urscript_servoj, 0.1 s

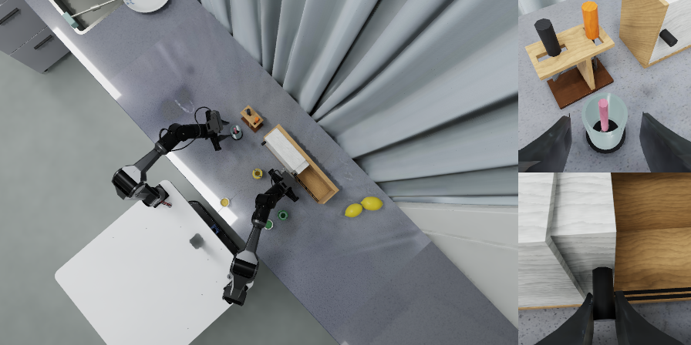R joints 30 122 -104 -37 38 56, 530 -77 68, 75 0 -66, -1 -100 0, 12. L joints 8 93 -76 -42 40 54, 454 258 127, 68 -34 -64, -44 -90 0, 50. Camera 358 -55 1299, 6 7 -100, 75 -66 0
servoj([0.5287, 2.1307, -1.8069, -0.6532, 0.6570, 0.9761]) # right
rq_move(226) # right
servoj([0.1399, 1.6301, -1.3181, -0.7309, 0.7049, 0.9482]) # left
rq_move(133) # left

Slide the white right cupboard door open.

servoj([0.5489, 2.1366, -1.8360, -0.6708, 0.6793, 0.9947]) # right
rq_move(255) # right
